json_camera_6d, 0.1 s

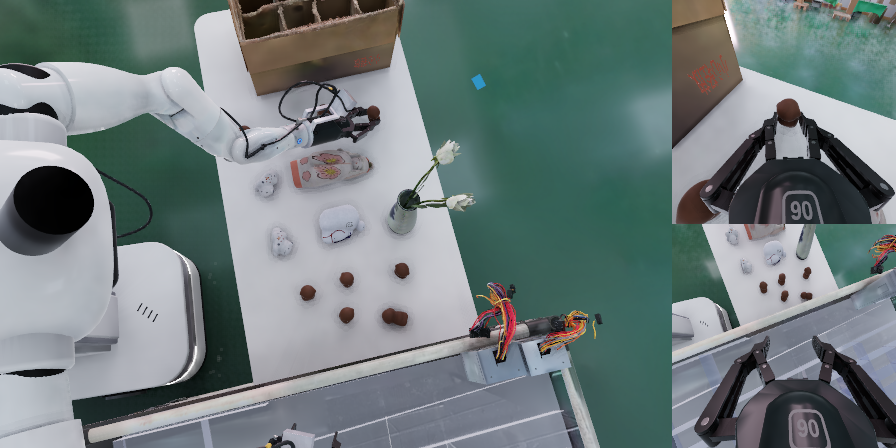R -38 383 928, 19 -26 95, 98 13 -16, 74. L 100 -297 1399, 75 -30 59, 56 77 -32, 38. Camera 1333, 0 -24 -97
{"right": {"position": [-0.038, 0.383, 0.928], "rotation": [0.085, -0.956, -0.279, 0.978, 0.134, -0.162], "gripper": 0.074}, "left": {"position": [0.100, -0.297, 1.399], "rotation": [0.358, -0.568, -0.741, 0.556, 0.767, -0.319], "gripper": 0.038}}

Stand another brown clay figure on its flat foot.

{"right": {"position": [-0.038, 0.383, 0.928], "rotation": [0.084, -0.957, -0.279, 0.978, 0.133, -0.162], "gripper": 0.074}, "left": {"position": [0.102, -0.296, 1.407], "rotation": [0.420, -0.473, -0.774, 0.494, 0.835, -0.242], "gripper": 0.000}}
